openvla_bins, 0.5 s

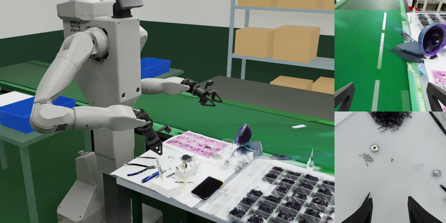R -41 197 1843, 41 80 44, 25 37 -89, 43. L 296 -51 2200, 77 51 -38, -57 30 -77, 89. Camera 880, 0 -94 -34

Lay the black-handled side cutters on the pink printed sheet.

115 145 115 120 121 141 125 128 128 128 128 128 128 253
